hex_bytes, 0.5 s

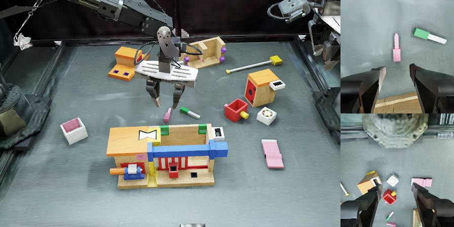R 324 378 555, 0 100 0, -2 0 -100, 49. L -26 526 579, -1 100 1, 96 1 -27, 33. Camera 586, -2 70 72, 100 3 0

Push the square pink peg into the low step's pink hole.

8008008008008008002F880480A85D8037EC7D672F
